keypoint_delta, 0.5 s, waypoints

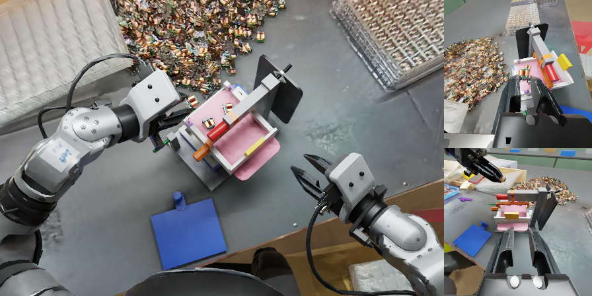R 125 539 133, -62 40 67, 73 0 68, 22. L -58 530 229, 69 54 48, 50 13 -86, 18. Camera 718, 0 96 28, 100 0 0

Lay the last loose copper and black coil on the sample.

R500500500503500502496500496 L533514520477532480500539452
